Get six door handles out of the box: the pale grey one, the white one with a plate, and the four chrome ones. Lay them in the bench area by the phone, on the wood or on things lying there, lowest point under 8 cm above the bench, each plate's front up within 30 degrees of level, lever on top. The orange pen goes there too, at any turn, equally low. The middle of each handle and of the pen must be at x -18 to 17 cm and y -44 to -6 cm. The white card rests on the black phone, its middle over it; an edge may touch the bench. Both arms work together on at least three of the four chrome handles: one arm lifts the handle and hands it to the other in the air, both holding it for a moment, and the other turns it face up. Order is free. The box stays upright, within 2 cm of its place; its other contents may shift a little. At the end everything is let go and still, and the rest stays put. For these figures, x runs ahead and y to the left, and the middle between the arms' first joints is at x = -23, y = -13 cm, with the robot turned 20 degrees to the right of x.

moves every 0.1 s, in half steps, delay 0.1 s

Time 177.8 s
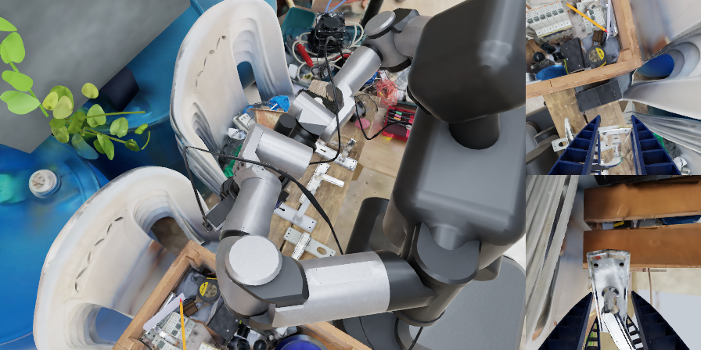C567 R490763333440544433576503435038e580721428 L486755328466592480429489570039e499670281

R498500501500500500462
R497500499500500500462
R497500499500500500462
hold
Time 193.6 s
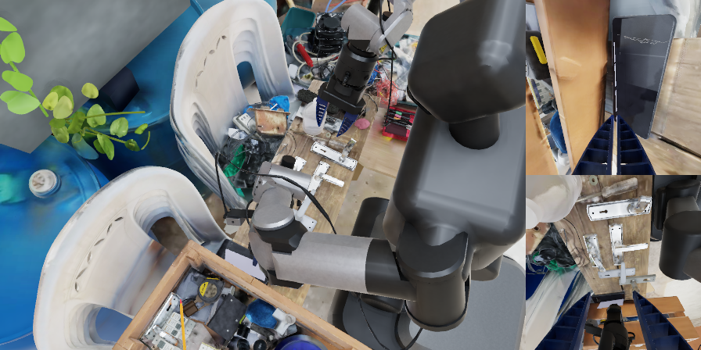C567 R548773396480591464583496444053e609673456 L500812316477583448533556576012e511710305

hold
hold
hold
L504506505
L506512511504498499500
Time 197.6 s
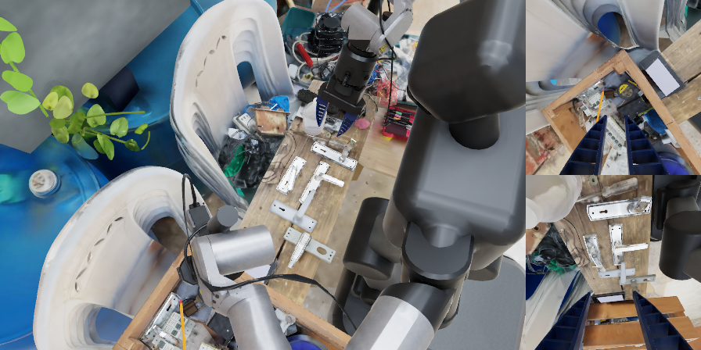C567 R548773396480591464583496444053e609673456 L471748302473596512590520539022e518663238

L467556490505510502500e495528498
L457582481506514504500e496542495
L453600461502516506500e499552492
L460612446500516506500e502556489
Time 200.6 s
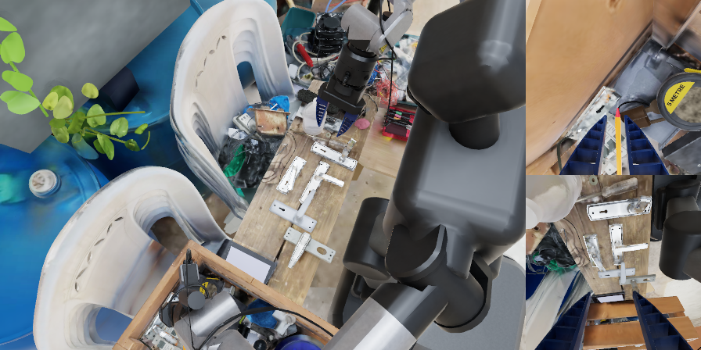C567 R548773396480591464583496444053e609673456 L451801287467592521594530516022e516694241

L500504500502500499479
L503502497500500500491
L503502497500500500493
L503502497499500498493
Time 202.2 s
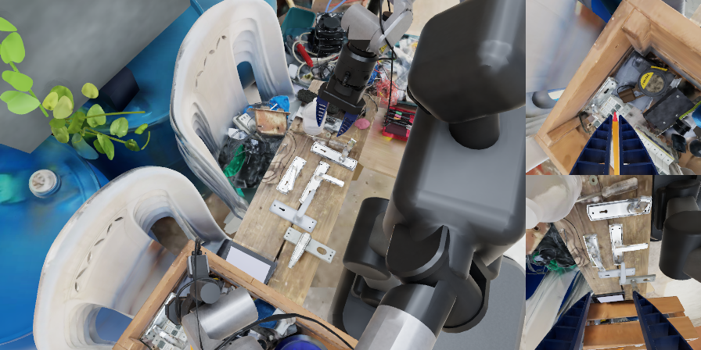C567 R548773396480591464583496444053e609673456 L461769286468592522594529516008e524671231

L518406509
L515420507
L513432506
L505462502
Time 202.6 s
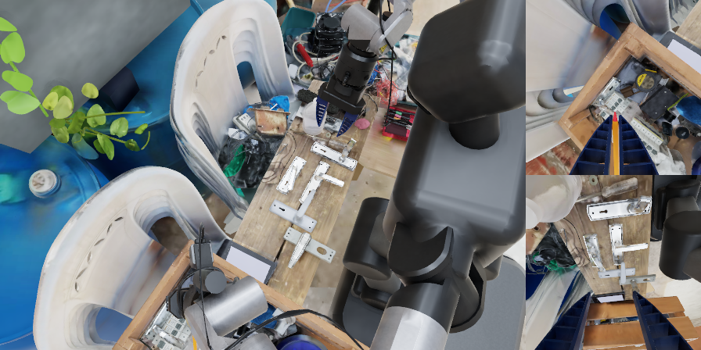C567 R548773396480591464583496444053e609673456 L465752288467592522594529516008e528662229

L500486500
hold
hold
L507504508499502498494e494504502
L520518533496510495494e480518509
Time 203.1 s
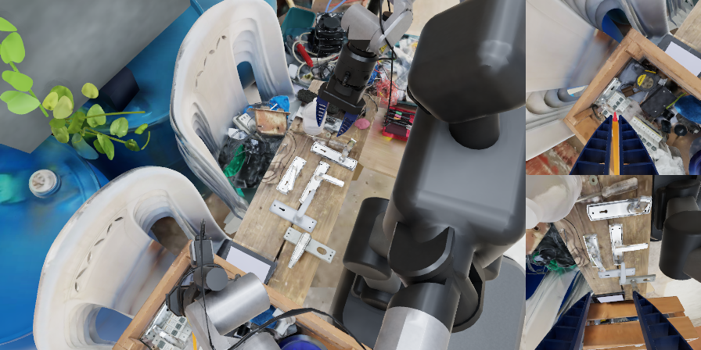C567 R548773396480591464583496444053e609673456 L465751288467592522594530516008e527662229

L539532569495520491494e458538521
L560544600494530487494e444554534
L576544618491540486494e433564551
L586540627489546487494e428566569
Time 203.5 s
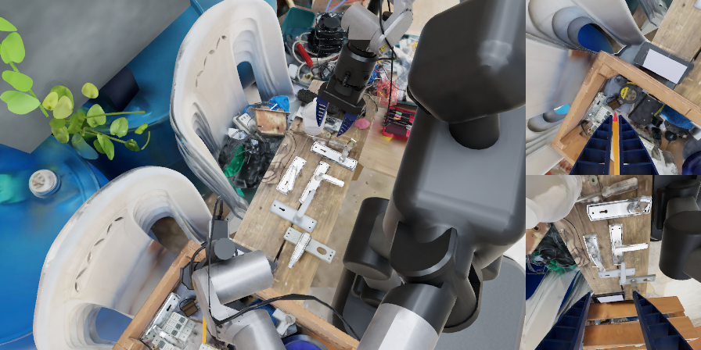C567 R548773396480591464583496444053e609673456 L476759306479595522597522495008e519671236

L590530628487550492494e430564585
L591520623487552498494e436560596
L587508612488550502494e446552601
L579502594487546506494e458542599
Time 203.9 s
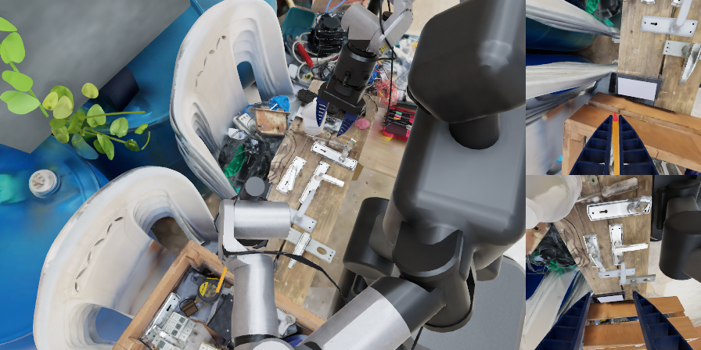C567 R548773396480591464583496444053e609673456 L494764330489598517590517459008e506683253

L566496577490540508494e470532591
L551494557492530507494e480522572
L530496532496518506494e490512544
L513498513499506503494e497504516
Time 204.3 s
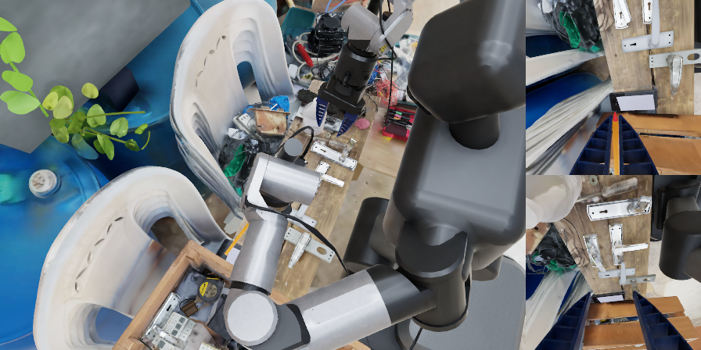C567 R548773396480591464583496444053e609673456 L504763342488598515578519440008e501688267

hold
hold
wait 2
L499504503e499502503
L496512512499500498494e499508511
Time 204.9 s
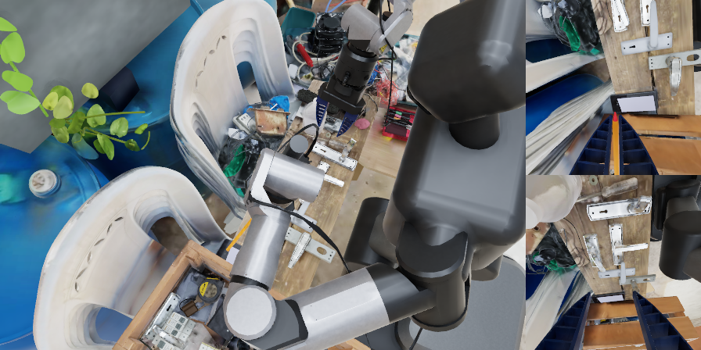C567 R548773396480591464583496444053e609673456 L505763342487598514578519440008e501689270

L493526523500498494494e498518520
L491540535501496491494e502528529
L490552539501494491494e502536537
L490562544499492490494e505540545
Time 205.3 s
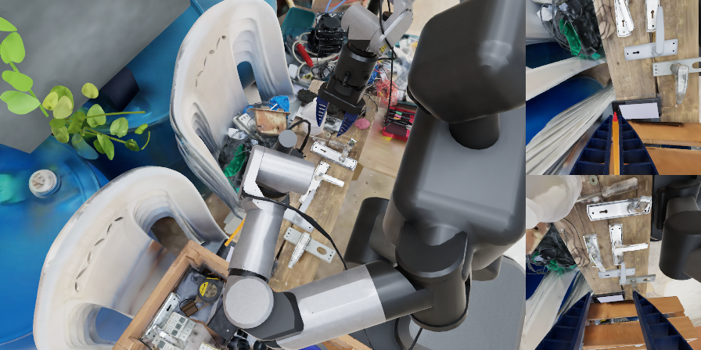C567 R548773396480591464583496444053e609673456 L502770349492599515580516442008e501694275

L490574546496492489494e507544552
L492582545497492491494e513548557
L495588542497494491494e519550555
L500590538495494491494e522548558
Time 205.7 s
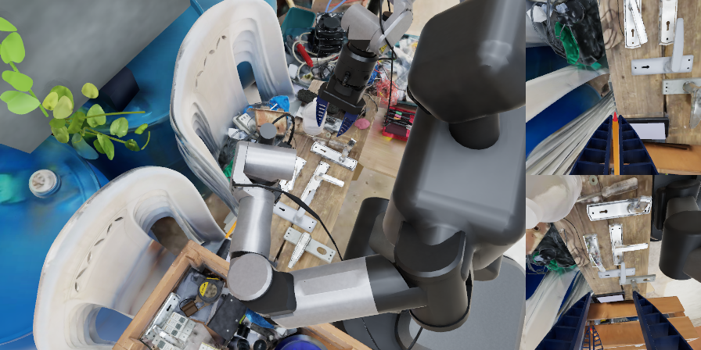C567 R548773396480591464583496444053e609673456 L500785358498599513583509446008e504703286

L505590532495494491494e526546559
L507586525494494494494e529542554
L508582516492494496494e532540550
L513574514494498496494e531534547
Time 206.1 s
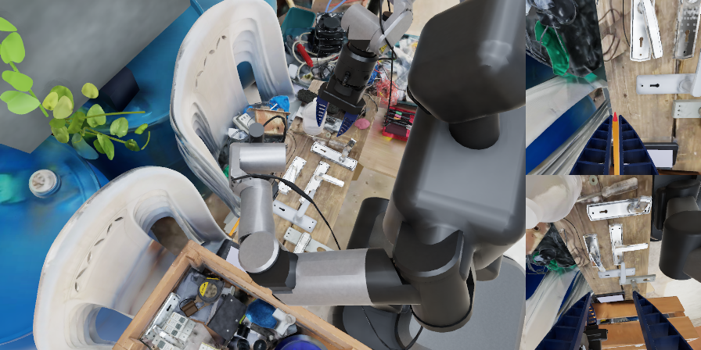C567 R548773396480591464583496444053e609673456 L501802364501600508586503449008e509711297

L513564508495498498494e528528539
L512552504494498500494e526522531
L509538501e521516524
L506522500e513510513
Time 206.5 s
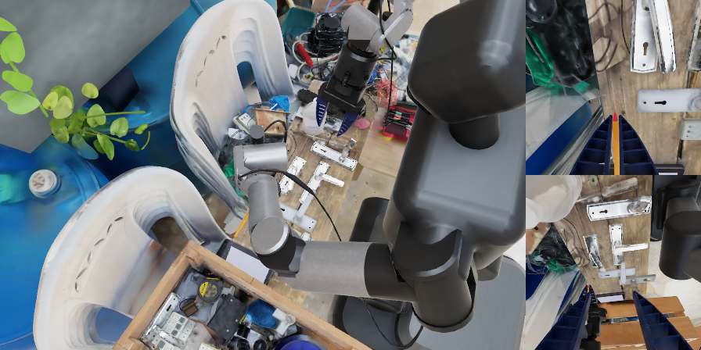C567 R548773396480591464583496444053e609673456 L503813366502600505586501449008e514716304

L501510497e506504504
L502504499
hold
hold
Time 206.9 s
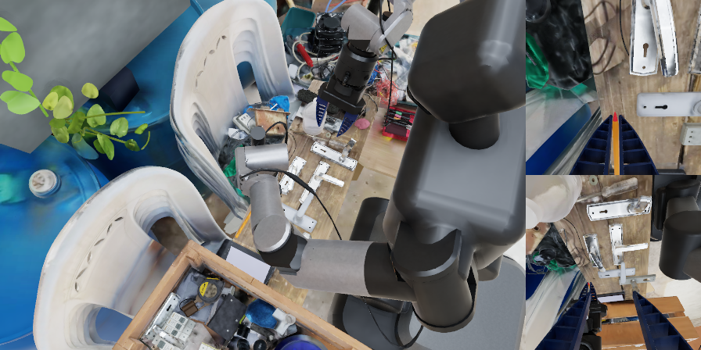C567 R548773396480591464583496444053e609673456 L503814366502600505586501449008e515717305

hold
L500508500
L500516500
L502522499499498498494
L502524499
L502524499
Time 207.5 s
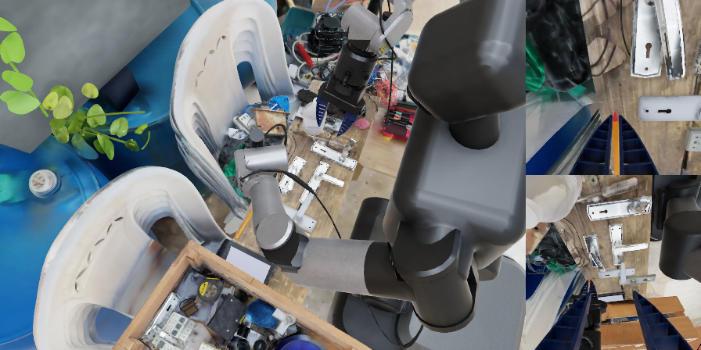C567 R548773396480591464583496444053e609673456 L503818366502600505587500450008e517718306

L502524499
L501522497
L501518497
L502510499499500498514
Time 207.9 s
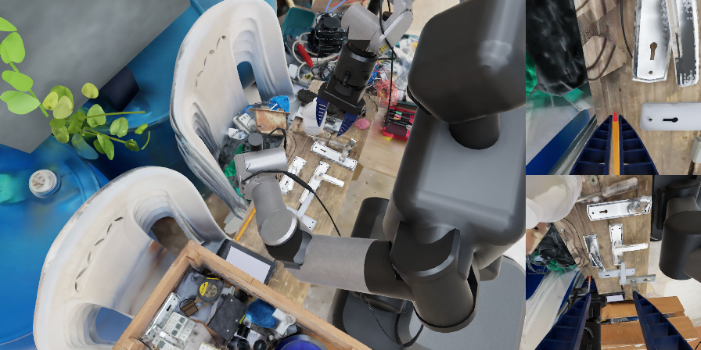C567 R548773396480591464583496444053e609673456 L503822365502600505587500450008e519719308

L502504499499500498514
L501500502500500500510
hold
hold
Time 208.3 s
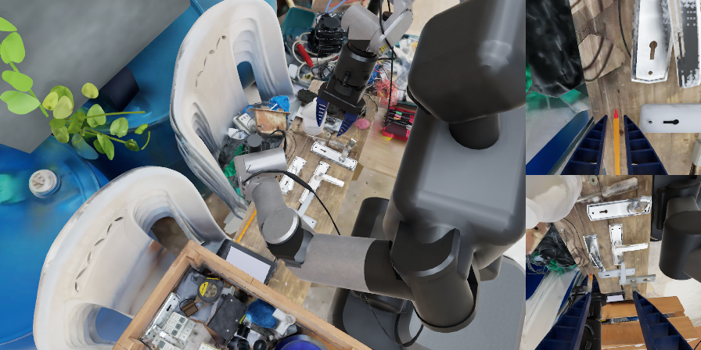C567 R548773396480591464583496444053e609673456 L504823365503600504586499450020e519720309

hold
L498482501
L497466499
L494446496
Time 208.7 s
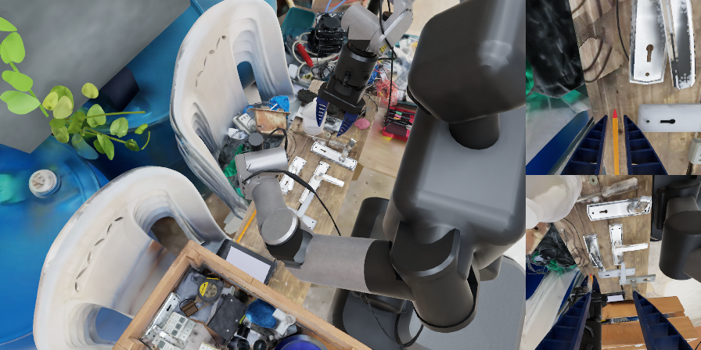C567 R548773396480591464583496444053e609673456 L504820365503600504586499450020e517718307

L494434496500498500500
L488422485501492502500
L486418471501488504500e454454446
L477418453502484506507e455452429
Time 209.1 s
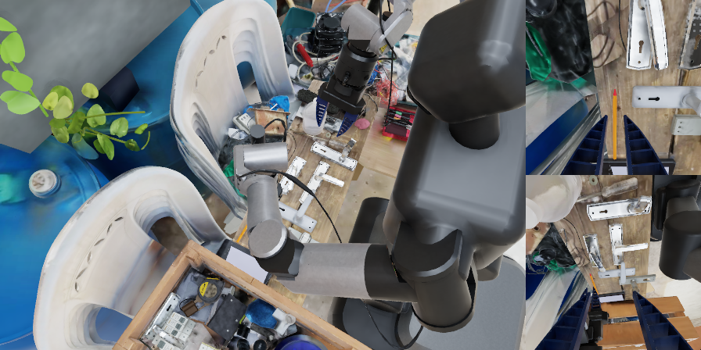C567 R548773396480591464583496444053e609673456 L503805362502600505589500455020e510712298

L475420439502480506507
L471422428503474508510
L470424424504470507507
L466430421504468507506
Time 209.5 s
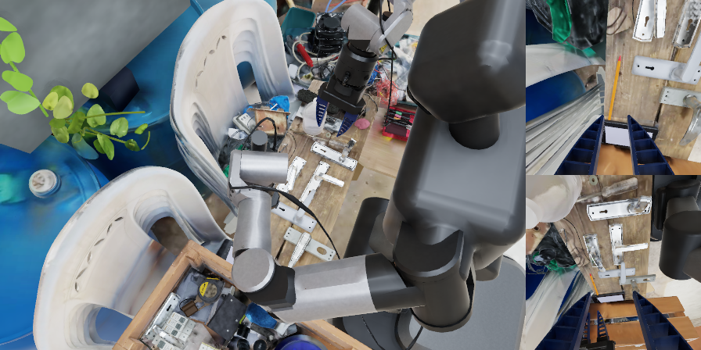C567 R548773396480591464583496444053e609673456 L498789349496600507596505472032e504703282

L463434422504466507500
L460436425507466508500
L456438426509466508500
L453442425508466506500
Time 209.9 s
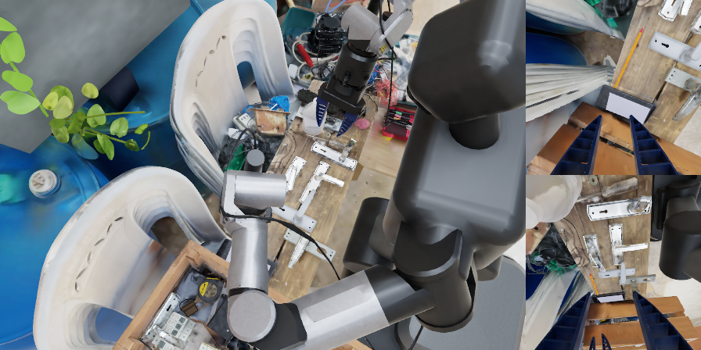C567 R548773396480591464583496444053e609673456 L489776333489599510599511497035e504694264

L451442426510464505500
L452442428511464507500
L451442426509464508500
L451442426509464508500
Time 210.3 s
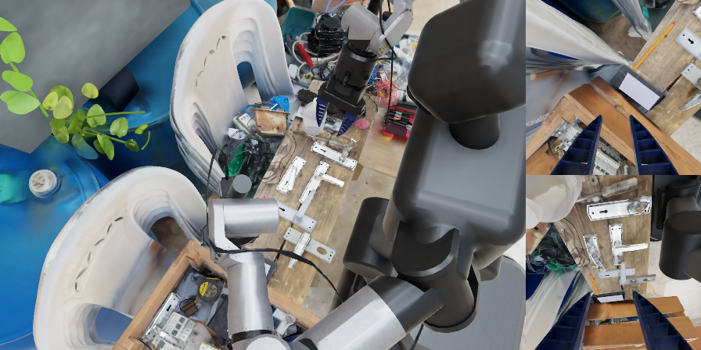C567 R548773396480591464583496444053e609673456 L480764318482598513596514523035e509685248

L451440426509464508500
L455444429508466506500
L456448433508466506500
L462456443506472506500
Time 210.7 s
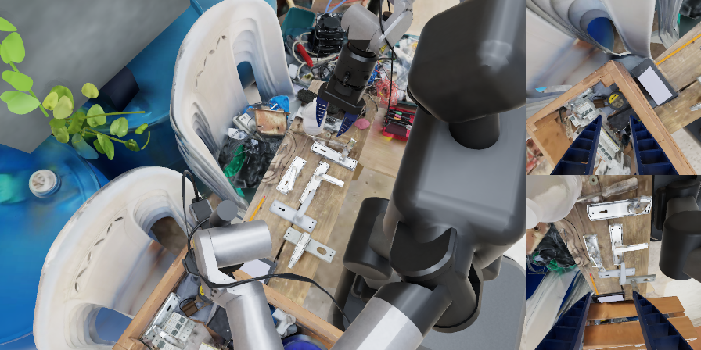C567 R548773396480591464583496444053e609673456 L471753304475596514587516548035e516675238

L469462452506476504500
L483478474503486501500
L492492488
hold
